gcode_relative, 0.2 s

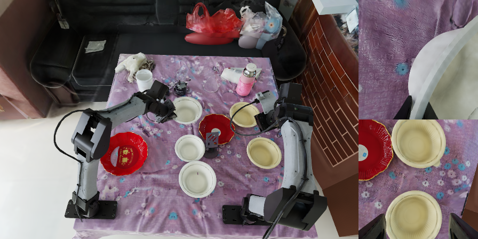R 306 -357 246, 50 -2 -87, 35 -91 22, 57. L 411 0 92, 24 -52 -82, 36 -73 58, 9. Camera -155 -43 948, 54 2 -84, 4 -100 0

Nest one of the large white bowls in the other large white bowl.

T1 G91 G1 X3.6 Y-0.5 Z-9.9 A-1.8 B-0.3 C3.3 S56.2
T2 G91 G1 X-16.8 Y5.0 Z11.0 A-0.2 B-0.1 C-3.0 S7.4
